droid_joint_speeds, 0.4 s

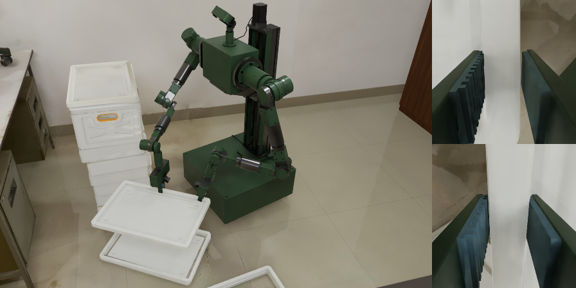R joints 144 -110 -144 -29 33 80 -88, 527 29 285, 0 -1 -100, 76 65 -1, 23. L joints -78 -77 138 -114 -1 80 0, 378 204 288, 17 -21 -96, -76 -65 1, 23. Torso joints 399. Base. Head -9 49. Camera 1105 1530 1666, -43 -70 -56, -85 53 0

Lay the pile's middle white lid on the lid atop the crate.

[0.00, 0.00, 0.00, -0.01, 0.00, 0.00, 0.00, 1.00, 0.00, 0.00, 0.00, 0.00, 0.00, 0.00, 0.00, 1.00, 0.070, 0.000, 0.000, 0.000, 0.00, 0.00]
